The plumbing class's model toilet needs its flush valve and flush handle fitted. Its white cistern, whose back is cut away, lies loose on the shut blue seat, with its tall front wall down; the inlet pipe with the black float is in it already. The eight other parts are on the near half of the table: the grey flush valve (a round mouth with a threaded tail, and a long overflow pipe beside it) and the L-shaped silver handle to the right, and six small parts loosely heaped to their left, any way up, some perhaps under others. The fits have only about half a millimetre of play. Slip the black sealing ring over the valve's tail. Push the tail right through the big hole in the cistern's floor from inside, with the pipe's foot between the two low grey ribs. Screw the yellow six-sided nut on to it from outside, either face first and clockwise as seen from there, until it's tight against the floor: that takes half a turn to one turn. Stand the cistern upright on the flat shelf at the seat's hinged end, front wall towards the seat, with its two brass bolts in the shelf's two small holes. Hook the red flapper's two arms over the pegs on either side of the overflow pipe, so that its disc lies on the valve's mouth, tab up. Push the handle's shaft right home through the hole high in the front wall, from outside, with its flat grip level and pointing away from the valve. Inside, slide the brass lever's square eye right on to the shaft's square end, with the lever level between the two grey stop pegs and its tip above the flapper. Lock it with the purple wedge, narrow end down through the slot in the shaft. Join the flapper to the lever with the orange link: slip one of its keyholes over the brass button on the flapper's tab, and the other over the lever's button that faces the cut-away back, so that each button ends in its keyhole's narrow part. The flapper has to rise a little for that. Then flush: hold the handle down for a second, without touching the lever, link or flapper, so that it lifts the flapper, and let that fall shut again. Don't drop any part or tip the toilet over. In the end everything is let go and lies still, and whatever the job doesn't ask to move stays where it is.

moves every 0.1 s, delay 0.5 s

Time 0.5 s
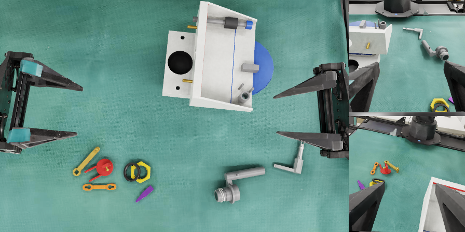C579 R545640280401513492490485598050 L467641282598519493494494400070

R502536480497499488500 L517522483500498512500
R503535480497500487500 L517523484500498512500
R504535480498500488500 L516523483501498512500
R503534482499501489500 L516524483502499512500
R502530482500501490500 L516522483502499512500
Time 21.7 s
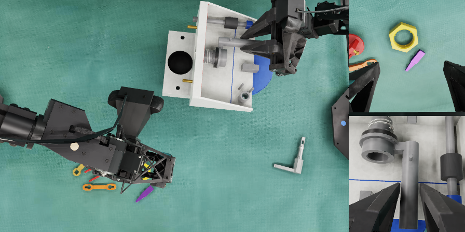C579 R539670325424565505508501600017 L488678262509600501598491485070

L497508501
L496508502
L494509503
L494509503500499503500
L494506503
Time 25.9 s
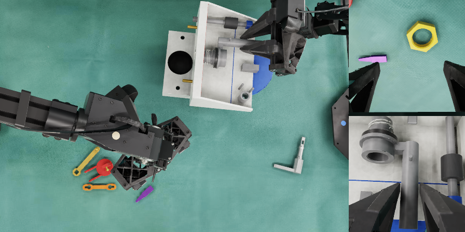C579 R539670325424565505508501600017 L496679267499600499574501567070

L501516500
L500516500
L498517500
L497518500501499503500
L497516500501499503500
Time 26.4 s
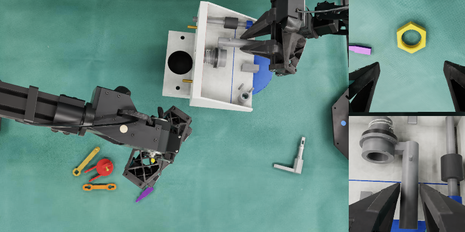C579 R539670325424565505508501600017 L499680269500600499558501582070

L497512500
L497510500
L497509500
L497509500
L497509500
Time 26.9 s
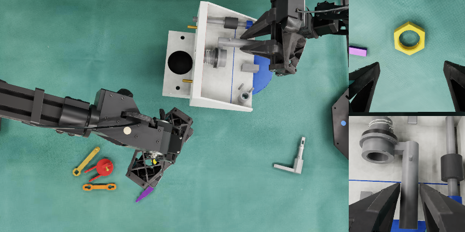C579 R539670325424565505508501600017 L500683269500600499557501582070

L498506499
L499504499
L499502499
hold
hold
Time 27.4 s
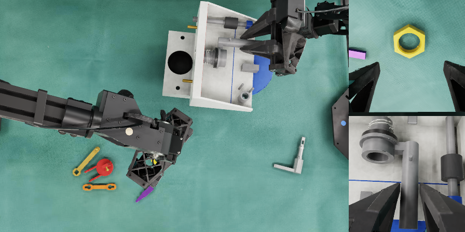C579 R539670325424565505508501600017 L500685269499600499557501582070

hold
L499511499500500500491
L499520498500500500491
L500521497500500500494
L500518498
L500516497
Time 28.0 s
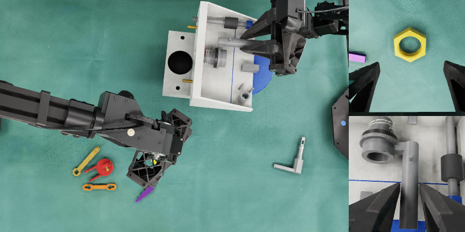C579 R539670325424565505508501600017 L499686269498600500557501582070

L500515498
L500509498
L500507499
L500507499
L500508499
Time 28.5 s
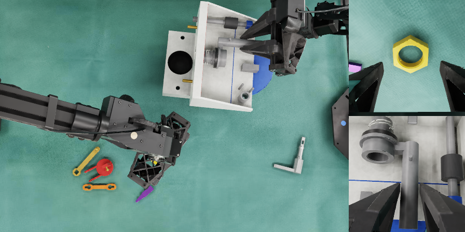C579 R539670325424565505508501600017 L499693269498600500556502583061

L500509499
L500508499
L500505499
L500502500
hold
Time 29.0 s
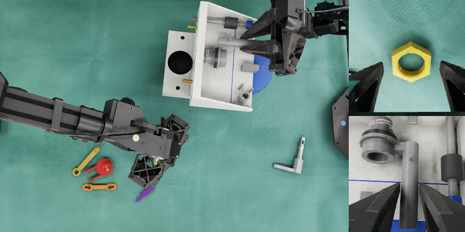C579 R539670325424565505508501600017 L499698269498600500556502583061

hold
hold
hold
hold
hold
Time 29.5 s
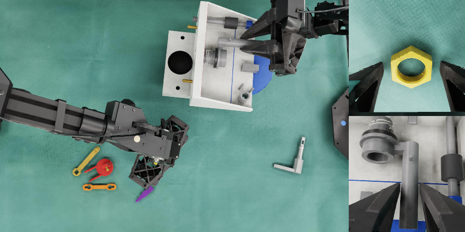C579 R539670325424565505508501600017 L499700269498600500556502583061

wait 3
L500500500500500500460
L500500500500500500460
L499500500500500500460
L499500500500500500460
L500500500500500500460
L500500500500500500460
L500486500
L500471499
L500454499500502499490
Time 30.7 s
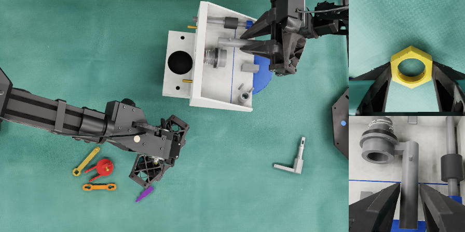C579 R539670325424565505508501600017 L499700269498600500556501583042

L504440499501505495490
L502432503503510491490
L500429507505513488490
L501435517506512484490
L500446525507510481490
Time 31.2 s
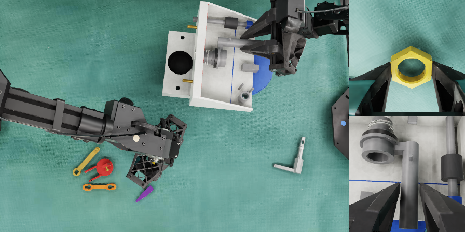C579 R539670325424565505508501600017 L497697270495600501556502583042

L503462532507508479490
L507473538506505477490
L509483540505503476490
L510489540504503476490
L510493537504502476490
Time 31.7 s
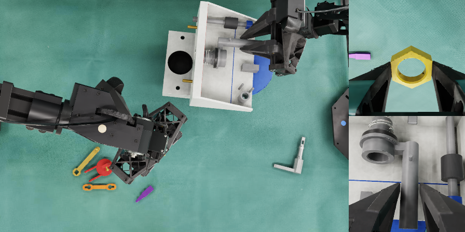C579 R539670325424565505508501600017 L496671273511599507568487572042

L509496535503502476490
L507497533502502476490
L505497532501501475490
L502496528500502475490
L500496524499502476490
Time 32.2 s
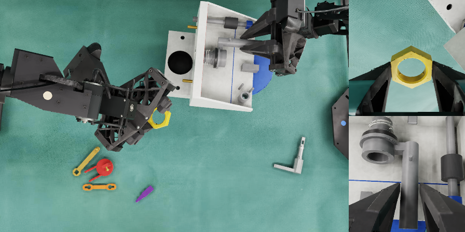C579 R539670325424565505508501600017 L498666287541591511564463568042

L498494520497502476490
L496493518496502476490
L494491514494503477490
L492490512493503478490
L492488510491503478490
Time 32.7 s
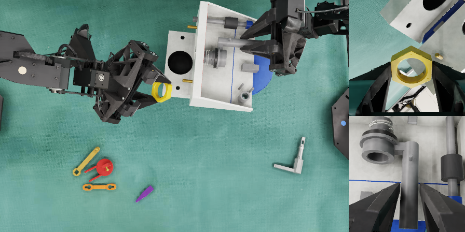C579 R539670325424565505508501600017 L500667300569571510549444567042

L492489509490503479490
L493489510489503481490
L494488511487502481490
L497488515486502482490
L501487518485503483490
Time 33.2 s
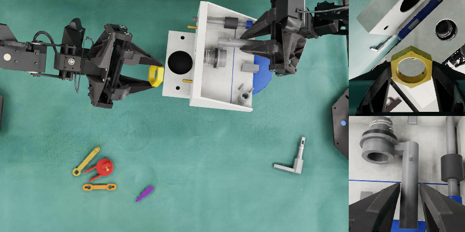C579 R539670325424565505508501600017 L497664307591542502527437573042

L510490523486503486490
L518490526487503488490
L516491519493502491490
L518493513497501494490
L520495509498500496490
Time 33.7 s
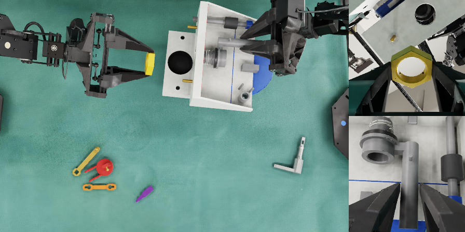C579 R539670325424565505508501600017 L494660311598518493516446583042

L522495507498500497490
L516496505499500497490
L514496502
L513495502
L514495501
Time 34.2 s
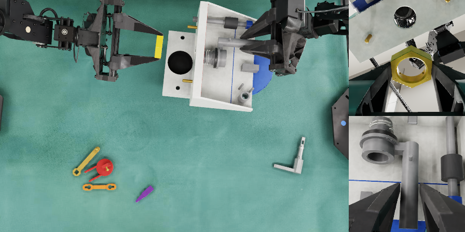C579 R539670325424565505508501600017 L500659319599506489512457589042

L513495501
L512495501
L512495500
L512495501
L509495501
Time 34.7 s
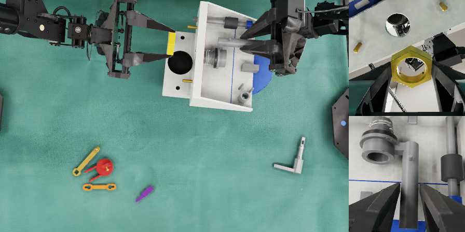C579 R539670325424565505508501600017 L505659320599504489512458590042

L506494502
L504494502
L504494502
L504494501
L504494501
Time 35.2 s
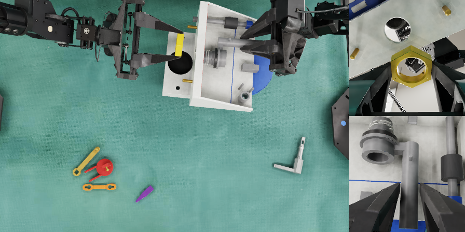C579 R539670325424565505508501600017 L509659319599504489512458590042

L503496500
L502497500
L501498501
hold
hold
hold
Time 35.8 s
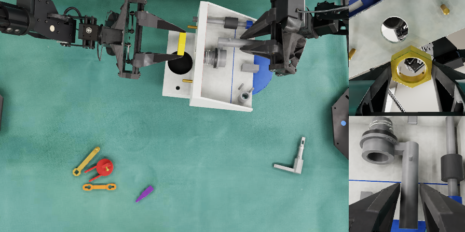C579 R539670325424565505508501600017 L510658320599503489511458590042

R497499499500501503490 L503499501
R494498499501501507490 L507498502
R497500498500501505490 L505500501
R499501498499502502490 L506501501
R500501499 L506502502
R500501499 L506501501
L507501502
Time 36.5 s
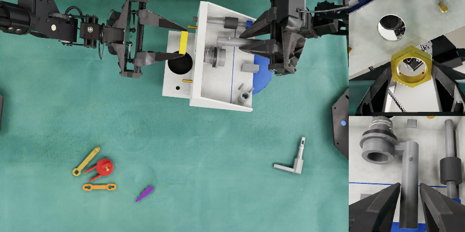C579 R538668325421561506507500600017 L511657320599502489511458590042

L508500501
L506501501
L503502500
L501502499
hold
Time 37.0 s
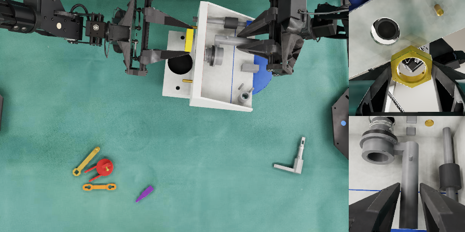C579 R537668325420560507509500600017 L513657321599502489511458590042

hold
hold
hold
hold
R499500500
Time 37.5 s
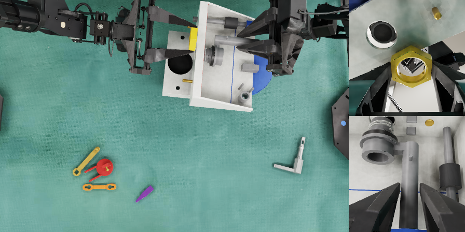C579 R537668325420560507509500600017 L515657321599502489511458590042

R497499500
R496500500
R495499501
R492497502
R491497502
R490497502
R489498502
R489498502
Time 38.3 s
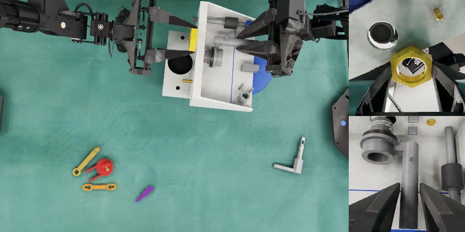C579 R537669325421561507509501600017 L515657321599503489511458590042

R489497502
R500500500500500500490
R500500500
R501499499
hold
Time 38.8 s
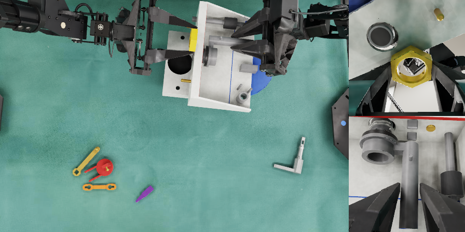C579 R534669325421561507509501600017 L515657321599503489511458590042

R503498500
R505497502501500500490
R505496503
R503495503
R499496502
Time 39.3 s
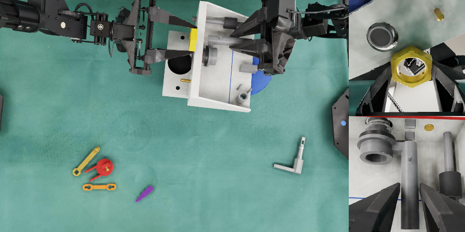C579 R534669326421561507510501600017 L515657321599503489511458590042

R496496502
R494496502
R493497501500500501490
R491498501
R490497502
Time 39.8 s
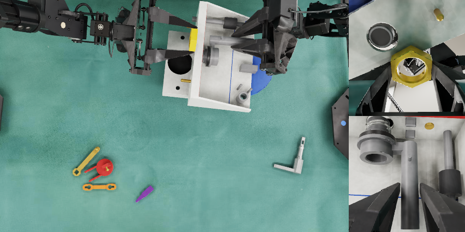C579 R535669326422562507509501600017 L515657321599503489511458590042

R488497502
R488497501
R489497501
R490498501
R500500500
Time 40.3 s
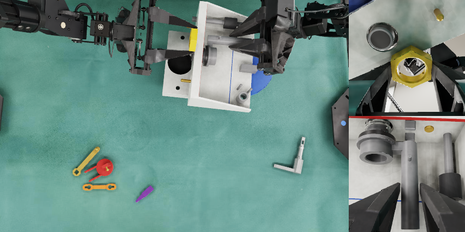C579 R533669326422562507510501600017 L515657321599503489511458590042

R500500500500500500490
hold
hold
R501499502
R501499501499501498490
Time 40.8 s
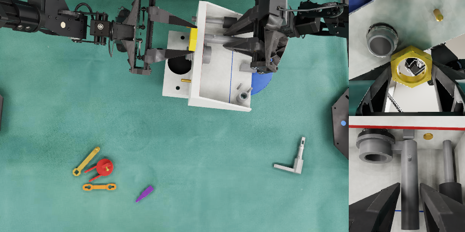C579 R530669327422562507510501600017 L515657321599503489511458590042

R501498501497502496490
R500497501497501495490
R500498500497501495490
R500498500500500496490
R500498501502500497490
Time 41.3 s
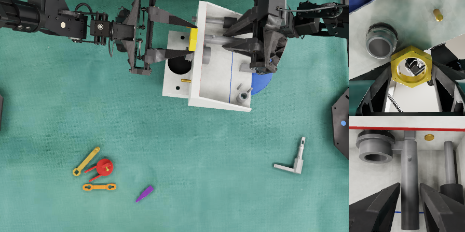C579 R530670326422563507511503599017 L515657321599503489511458590042

R499497500504500498490
R498497500506500499490
R497495500506500500490
R497494500506501501490
R498494499505501501490
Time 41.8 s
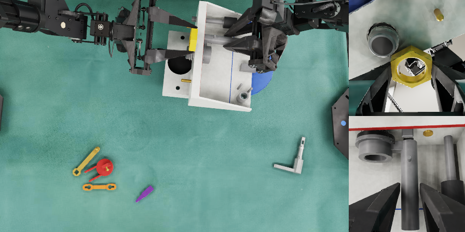C579 R531670326427568505513506599017 L515657321599503489511458590042

R498494499504500501490
R498497499499500501490
R497497499495501502490
R497498499495501502490
R497497501
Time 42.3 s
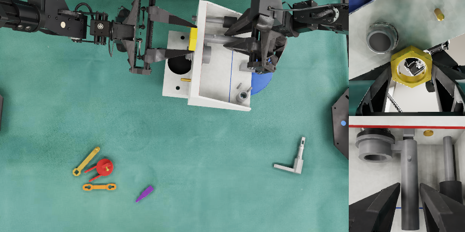C579 R531670327428569510513498599017 L515657322599503489511458590042

R498498502
R498497503
R498497502
R498497502
R498498502
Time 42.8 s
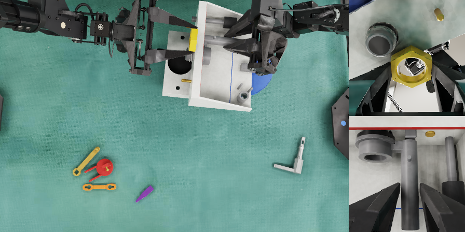C579 R531669326428569509513501599017 L515657321599503489511458590042

R498499502
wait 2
R499498501
hold
R499499500498500499490
R499499500496500498490
R499500500495500497490
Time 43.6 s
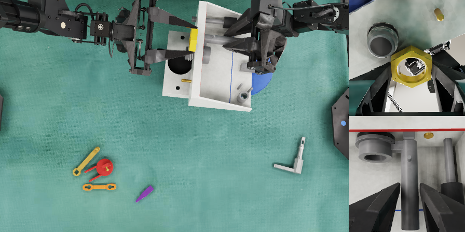C579 R530669326428568509513501599017 L515657321599503489511458590042

R499499500494500497490
R499499500497501498490
R499499499500501499490
R499499499503501499490 L501502499
R499498499505500499490
R499497499506500500490 L501500498
R500496499507500500490 L501500498
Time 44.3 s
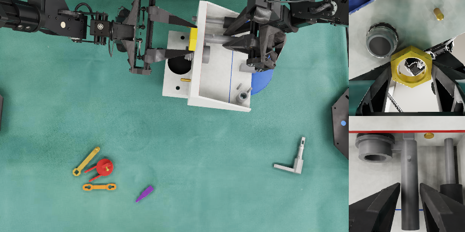C579 R530669327430571505512506599017 L515657322599502489511458590042

R501496498506500500490
R502497498505500500490
R502500498500500500490
R502501497495500500490
R502501498495500500490
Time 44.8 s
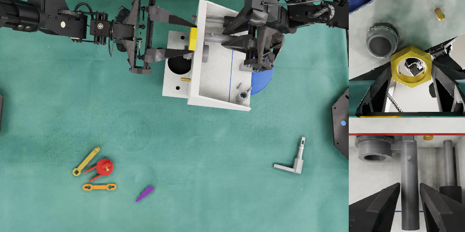C579 R530669327431572509513501599017 L515657322599502489511458590042

hold
hold
hold
hold
hold
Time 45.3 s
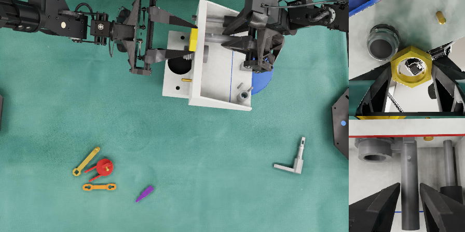C579 R530668326431572509514501599017 L515657321599502489511458590042

hold
L495501501507500499490
L491500501515500499490
L488501502521500499490
L485500503522500498490
L484497503522500498490
L484497502522500498490
L485497502523500497490
